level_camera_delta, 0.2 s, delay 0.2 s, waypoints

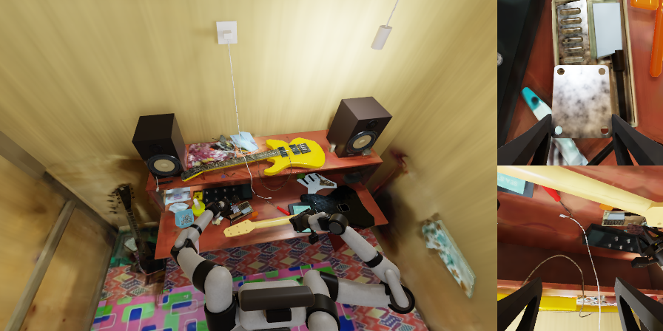R 236 919 429, -29 79 54, -88 0 -48, 63. L -113 1164 597, 39 88 27, 42 10 -90, 50. Camera 1228, 0 77 64, 100 0 0

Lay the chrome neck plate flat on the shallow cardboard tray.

R501500501501500500501 L500511501500501500459
